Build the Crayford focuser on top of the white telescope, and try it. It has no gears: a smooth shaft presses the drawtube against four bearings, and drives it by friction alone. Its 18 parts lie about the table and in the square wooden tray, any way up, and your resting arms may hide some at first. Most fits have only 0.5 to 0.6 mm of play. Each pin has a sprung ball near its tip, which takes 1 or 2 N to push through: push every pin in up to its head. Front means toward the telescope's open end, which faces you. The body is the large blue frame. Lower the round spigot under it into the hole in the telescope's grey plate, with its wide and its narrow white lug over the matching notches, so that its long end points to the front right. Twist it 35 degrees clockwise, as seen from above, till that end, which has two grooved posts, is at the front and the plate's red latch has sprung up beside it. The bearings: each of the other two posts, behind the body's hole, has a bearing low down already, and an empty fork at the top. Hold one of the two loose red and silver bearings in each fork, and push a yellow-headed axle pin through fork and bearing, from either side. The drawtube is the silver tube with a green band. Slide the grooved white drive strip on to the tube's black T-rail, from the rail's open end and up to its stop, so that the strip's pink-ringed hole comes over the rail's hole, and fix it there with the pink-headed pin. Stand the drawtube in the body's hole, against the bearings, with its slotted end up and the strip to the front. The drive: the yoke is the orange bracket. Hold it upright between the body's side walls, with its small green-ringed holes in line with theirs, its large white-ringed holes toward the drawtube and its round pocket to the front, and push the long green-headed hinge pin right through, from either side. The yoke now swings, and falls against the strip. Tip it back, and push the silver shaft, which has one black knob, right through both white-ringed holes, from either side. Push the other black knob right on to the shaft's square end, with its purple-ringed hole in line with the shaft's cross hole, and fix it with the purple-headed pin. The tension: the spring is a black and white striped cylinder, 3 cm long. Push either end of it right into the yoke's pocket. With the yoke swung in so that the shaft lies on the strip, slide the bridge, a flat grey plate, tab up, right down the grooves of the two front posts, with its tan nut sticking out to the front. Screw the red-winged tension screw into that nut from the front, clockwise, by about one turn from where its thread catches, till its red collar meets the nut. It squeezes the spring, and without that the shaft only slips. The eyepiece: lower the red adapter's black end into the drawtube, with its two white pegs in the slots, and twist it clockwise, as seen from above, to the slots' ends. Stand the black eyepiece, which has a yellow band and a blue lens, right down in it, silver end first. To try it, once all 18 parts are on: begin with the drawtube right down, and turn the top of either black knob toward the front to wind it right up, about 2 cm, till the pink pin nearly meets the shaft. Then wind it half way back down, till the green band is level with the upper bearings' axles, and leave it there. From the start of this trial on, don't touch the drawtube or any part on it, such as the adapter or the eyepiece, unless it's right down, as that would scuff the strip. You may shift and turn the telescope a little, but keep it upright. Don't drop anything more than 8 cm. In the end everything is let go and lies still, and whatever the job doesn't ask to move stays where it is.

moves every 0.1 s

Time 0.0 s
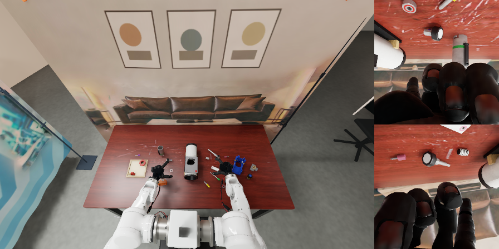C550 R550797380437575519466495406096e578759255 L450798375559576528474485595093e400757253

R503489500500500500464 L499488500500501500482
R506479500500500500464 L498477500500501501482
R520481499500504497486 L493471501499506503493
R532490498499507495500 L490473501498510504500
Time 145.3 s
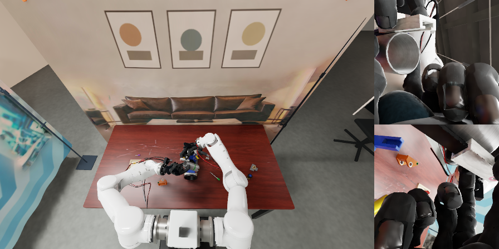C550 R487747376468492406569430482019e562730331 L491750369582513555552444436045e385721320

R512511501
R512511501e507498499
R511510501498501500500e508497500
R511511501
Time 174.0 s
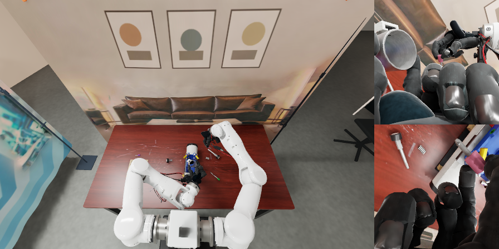C550 R525746399474566429501427432010e579710330 L502750369456515589589492545042e423714342

R464493488491503504500
R476495493494502503500
R476498492493503503500
R471498490491504504500
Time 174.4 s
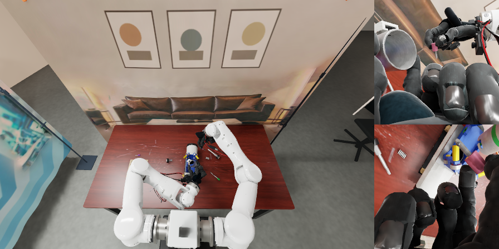C550 R513744395468556424502420440010e574710333 L502750369456515589589492545042e423714342

R464498487490503504500e484495507
R476500492493502503500e490493505
R477501493494502502500
R472501491492504503500
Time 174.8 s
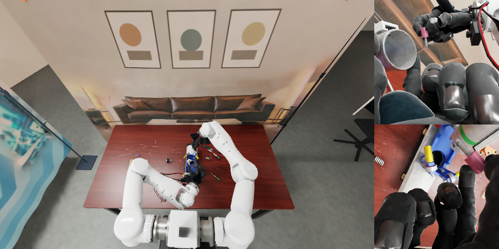C550 R502743392463546419504414449010e569709336 L502750369456515589589492545042e423714342

R464501487490503503500
R476502491493502502500
R479502491494502502500
R479502491493503503500e492498502
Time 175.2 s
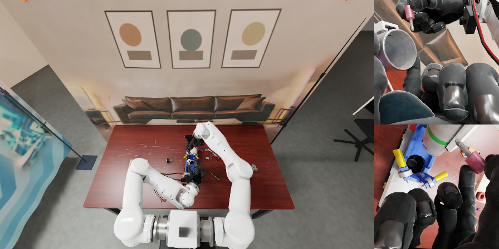C550 R491743388458536416507409458010e563710337 L502750369456515589589492545042e423714342

R477502490493502503500e492497503
R483503493495502501500
R486502495496502501500
R492501497
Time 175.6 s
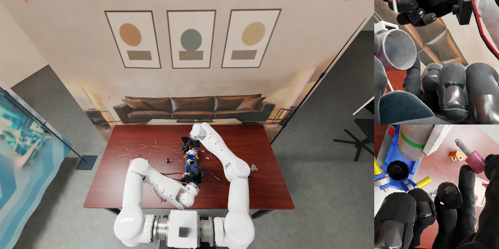C550 R485744385456529415508407464010e561709338 L502750369456515589589492545042e423714342

R497503495
R498504493
R499505493499500501500
R499505493e507498499
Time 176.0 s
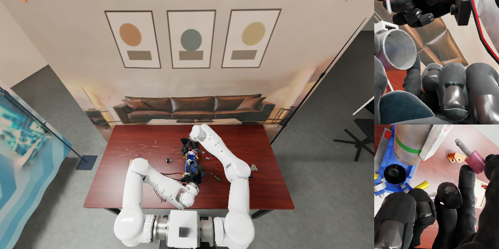C550 R484745383455528415509407465010e562710337 L502750369456515589589492545042e423714342

R499504494498501501500e507496499
R500504494
R500503496
R500502497
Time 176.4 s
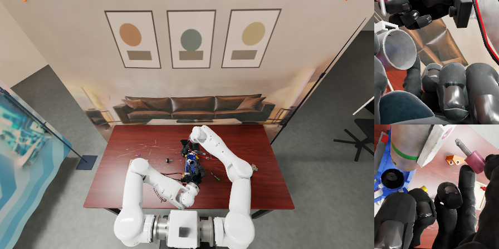C550 R484746381455527415509406466010e564710337 L502750369456515589589492545042e423714342

R500502499
hold
hold
R502502500
R505503500500501501500
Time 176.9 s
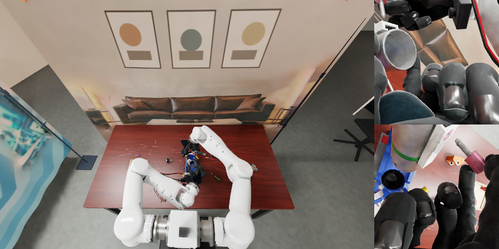C550 R484747380454526415509406466010e565710337 L502750369456515589589492545042e423714342

R505503500
R502501500
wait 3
R500499500
R500498499500500502500
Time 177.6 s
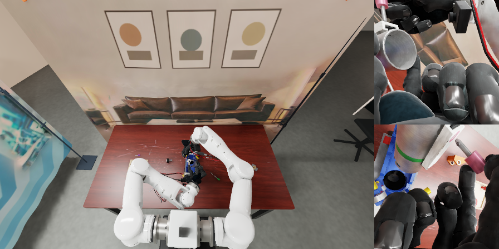C550 R485747380453526415510406466010e566711336 L502750369456515589589492545042e423714342

hold
hold
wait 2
R502501500
R503502500501500499500
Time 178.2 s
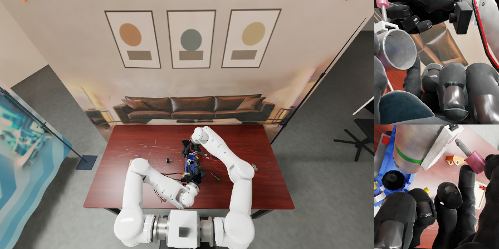C550 R486747380453526415511407466010e567711336 L502750369456515589589492545042e423714342

R504503498
R505503497
R506503497
R505503497
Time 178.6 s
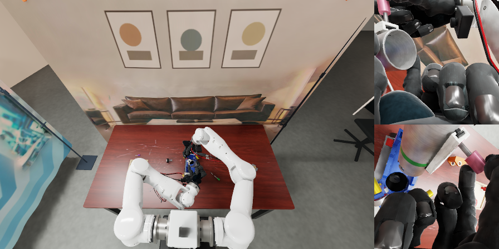C550 R487748379453527416510407465010e569712335 L502750369456515589589492545042e423714342

R505503497
R505503497
R505503497
R504503497
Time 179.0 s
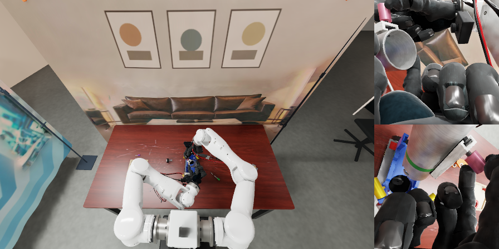C550 R489749378453527416510407465010e571712334 L502750369456515589589492545042e423714342

R505503497
R505503497e507497498
R503502498e505496499
R502502498
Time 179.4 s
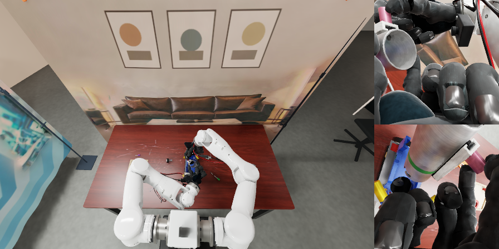C550 R490749377453527416511407465010e573712333 L503750369457515589589492545042e423714342

R502501499
R502501499
R502501499
R502501499
R501501499
R501501499
R501501499
R501501499
R501501499
R501501499
R501501499
R501501499499500500521
R501501499499500500521
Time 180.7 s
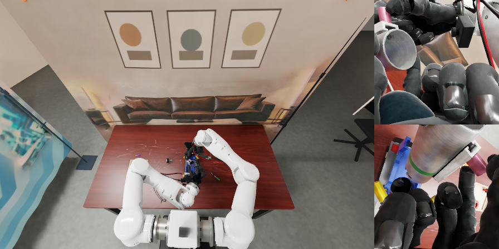C550 R490749377453526416510407465018e573712333 L502750369456515589589492545042e423714342

R501501500499500500511
L502500498
L502500498
L502500499
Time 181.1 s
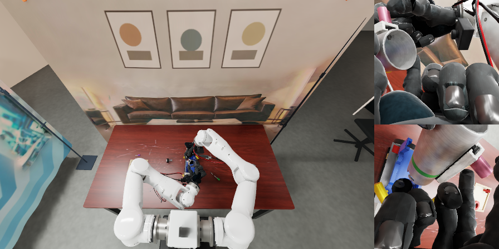C550 R491749377453526416510407466023e573712333 L502750369456515589589492546042e423714342

hold
hold
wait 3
Re496514498
Re491528496
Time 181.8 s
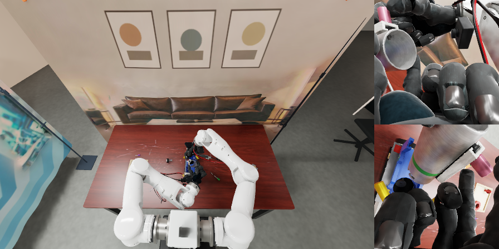C550 R491749377454527415510407465023e571715333 L502750369456515589589492545042e423714342

R498499499e486534494
Re483535493
Re478536492
R500501497
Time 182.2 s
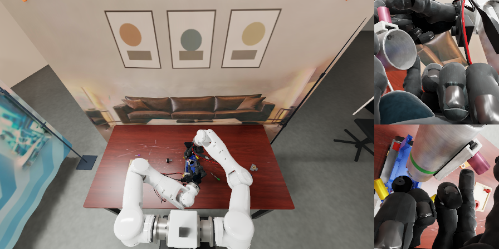C550 R490749377454527415511407464023e566724332 L502750369456515589589492545042e423714342

R501501498
R504502500
R504502500
R502502500
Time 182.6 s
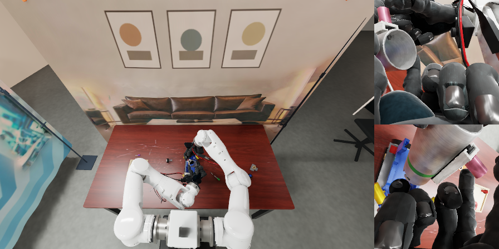C550 R490749377453525415511407466023e565727331 L502750369456515589589492545042e423714342

R502502502
R501501501
R501501501
hold
